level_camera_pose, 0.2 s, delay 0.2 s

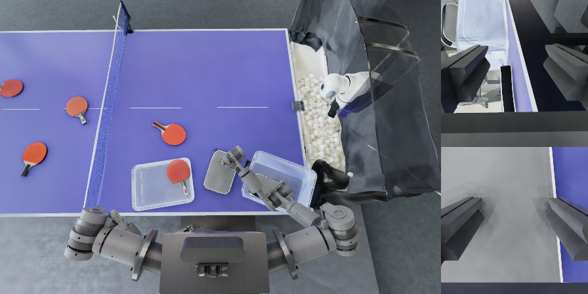R 64 1401 373, 10 98 19, 88 0 -47, 60. L -119 1426 18, 89 13 43, -11 99 -7, 54. Camera 1448, 0 94 34, 100 0 0
R516850343510598519588500453060 L470856255589513543489599493054

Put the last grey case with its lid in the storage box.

R511851327506599512590501456060 L470856255589513543489599493055
